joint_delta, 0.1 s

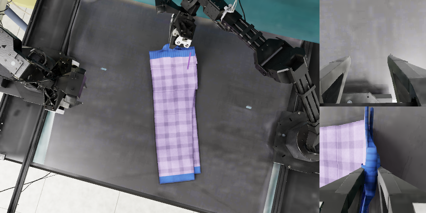R joints -34 52 -44 38 90 -48, 204 52 97, -57 27 -78, 82 26 -51, 11. L joints -24 -47 52 11 63 -26, -50 276 183, 0 -42 -91, -100 2 -1, 43. Camera -161 1 1061, 15 4 -99, 25 -97 0

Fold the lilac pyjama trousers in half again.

R501497500499503501489 L500500500500500500499
